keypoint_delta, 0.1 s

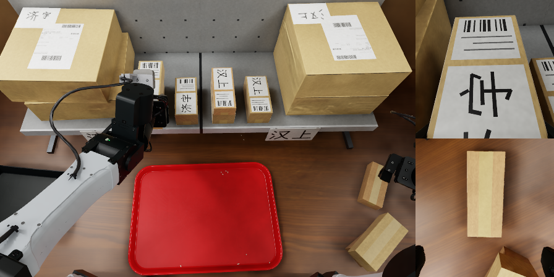R 490 637 208, 11 97 22, 88 1 -48, 92. L -142 550 396, -2 49 87, 100 1 2, 62. Camera 784, 1 89 46, 100 -1 0

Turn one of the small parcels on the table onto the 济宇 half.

R502508504496500503504501498 L500504500459500498541501500
